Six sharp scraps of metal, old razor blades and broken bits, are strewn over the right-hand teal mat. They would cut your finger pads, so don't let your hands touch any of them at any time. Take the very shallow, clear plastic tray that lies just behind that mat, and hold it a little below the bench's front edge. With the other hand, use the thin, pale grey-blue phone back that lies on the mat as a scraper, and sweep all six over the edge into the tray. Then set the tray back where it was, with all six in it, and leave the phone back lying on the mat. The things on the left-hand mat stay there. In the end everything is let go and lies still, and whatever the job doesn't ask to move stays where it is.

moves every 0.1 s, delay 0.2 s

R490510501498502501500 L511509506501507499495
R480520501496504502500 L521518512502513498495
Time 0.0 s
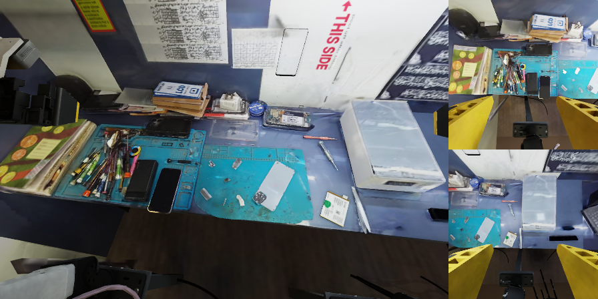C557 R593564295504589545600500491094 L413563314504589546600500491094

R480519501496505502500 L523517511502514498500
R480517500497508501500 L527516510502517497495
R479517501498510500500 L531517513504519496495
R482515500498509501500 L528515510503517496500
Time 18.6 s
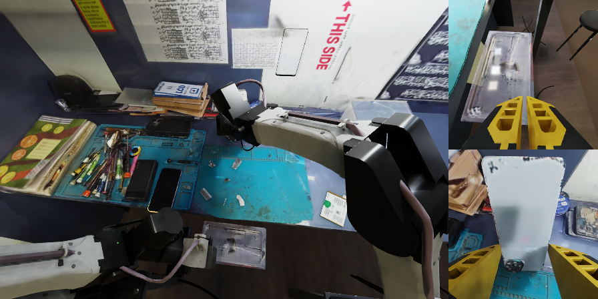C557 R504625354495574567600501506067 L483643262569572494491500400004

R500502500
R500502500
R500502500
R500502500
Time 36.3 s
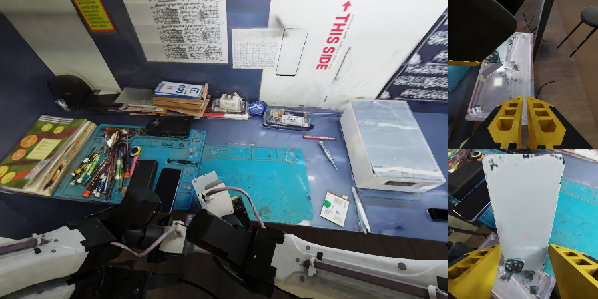C557 R490632283469573560589501545067 L470643269568573493491499400004

R503471503501503500490
R508473517497505500490
R511474529494507501490
R511483528494506501490
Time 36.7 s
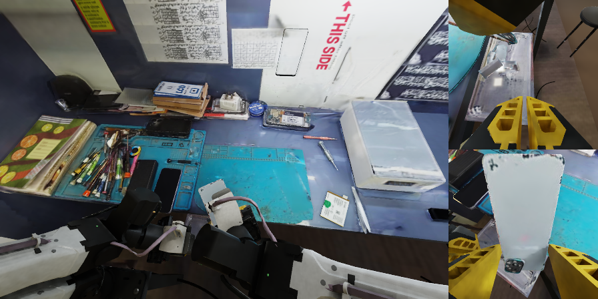C557 R495626280472575559590499543067 L470643269568573493491499400004

R516494522490505500490
R522503517486505498490
R519503515487505499490
R518502515487505500490
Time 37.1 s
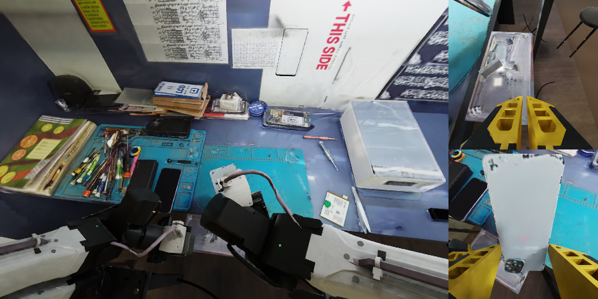C557 R504624288481582554594501533067 L470643269568573493491499400004

R522502515485505500490
R519501515488505501490
R519502516487505501490
R522503516485505500490
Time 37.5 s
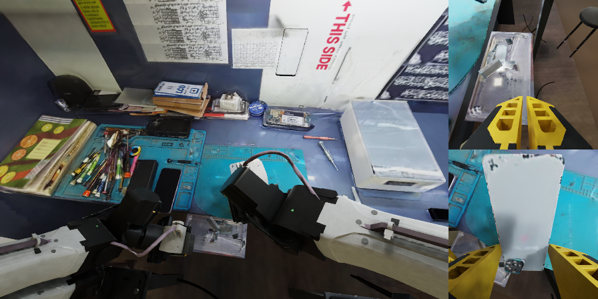C557 R514626292488589543597502523067 L470643269568573493491499400004

R519503515487504500490
R520507515486504499490
R524513514483504498490
R521513514485503498490
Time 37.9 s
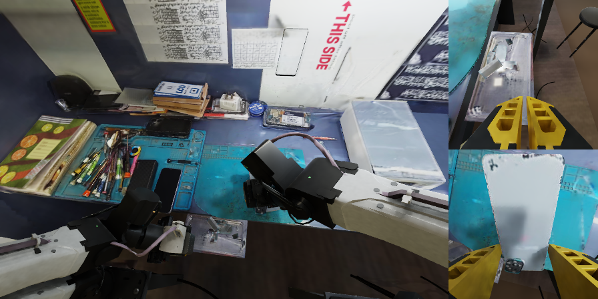C557 R523625295491594532599504514067 L470643269568573493491499400004

R521512515485503499490
R520511514485503499490
R521511515486504499490
R512509511490501500490
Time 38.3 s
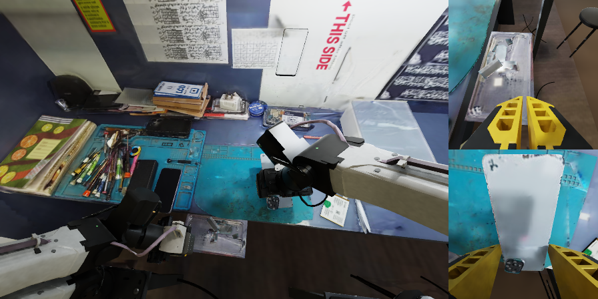C557 R533627299497598518600503505067 L470643269568573493491499400004

R508508509491500500490
R508508508491501500490
R510509509491501500490
R510509508491501500490
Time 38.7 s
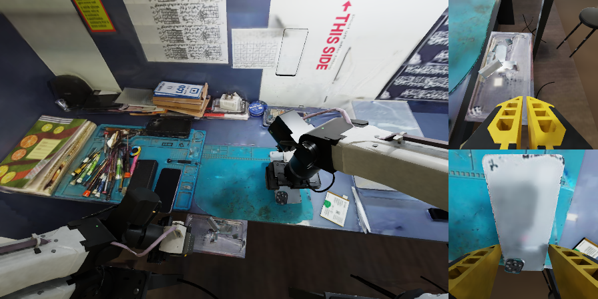C557 R538628301498599510600502501067 L470643269569573493491499400004

R507508508492501500490
R506508507493500500490
R505508507493500500490
R506509507493501500490
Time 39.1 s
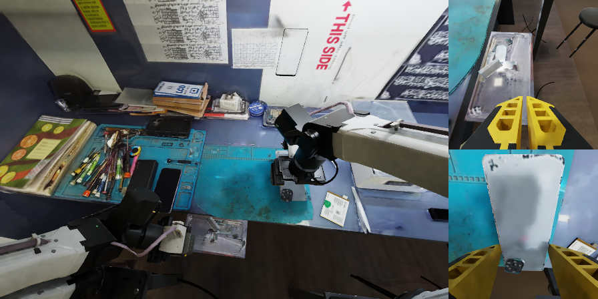C557 R541629303500600505600500498067 L470643269569572493491499400004

R505509507493501501490
R503508505494500501490
R501507504496499501490
R499507503496499501490
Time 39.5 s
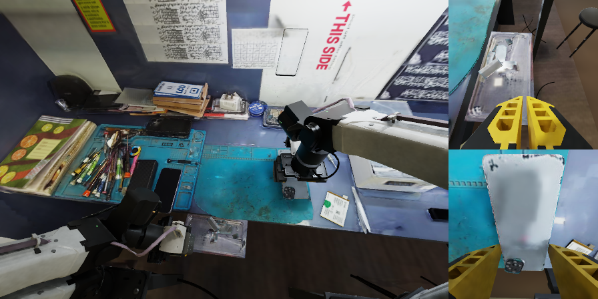C557 R543629304500600502600500496067 L470643269569572493491499400004

R499506502496499501490
R499506502496499501490
R499506502496499501490
R500506502497499500490
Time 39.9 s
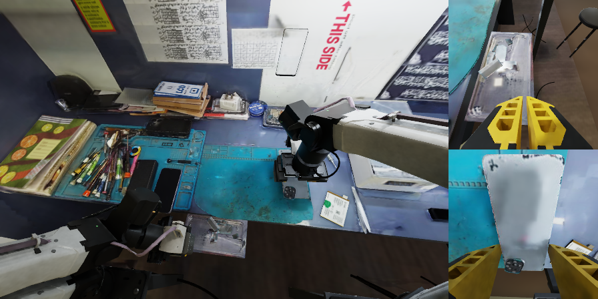C557 R543630304500600501600500496067 L470643269569572493491499400004

R500504501
hold
hold
hold
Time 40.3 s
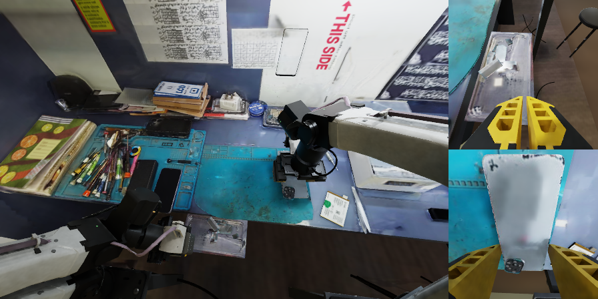C557 R543631305500600499600500497067 L470643269569572493491499400004

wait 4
R500505500 L502498490
R500510500 L504497480
R501514499 L507484481
R501517498 L507475485497499501497
